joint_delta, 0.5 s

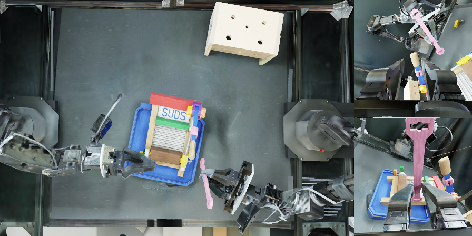R joints 48 4 49 73 -73 -64, -121 -89 185, 30 95 -9, 84 -22 50, 11. L joints -21 -17 51 -41 -32 -76, -86 48 264, -2 -99 -14, -34 14 -93, 29. Camera -4 -1 859, 5 -2 -100, 1 -100 2

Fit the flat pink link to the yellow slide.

R466566497482578630489 L588532500707474500501
